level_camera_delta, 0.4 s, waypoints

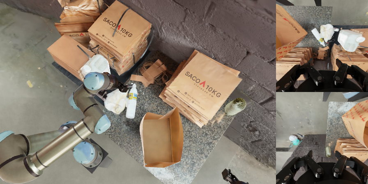R 451 1067 -12, 32 87 39, -78 0 63, 88. L -99 1107 474, 29 89 37, -78 -1 63, 88. Camera 1499, 0 94 35, 100 0 0

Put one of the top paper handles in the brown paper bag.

L555586578491503506495
